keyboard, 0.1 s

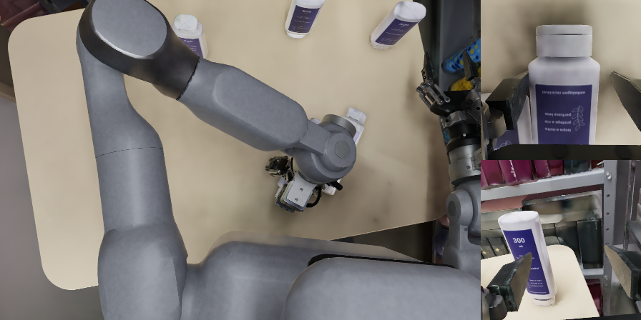R 393 866 263, -7 23 97, 100 4 6, 73. L 112 1029 24, -8 98 -15, -88 0 47, 73. Camera 1045, 0 100 7, 100 0 0

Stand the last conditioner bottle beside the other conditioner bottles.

L> a1 w2 e1
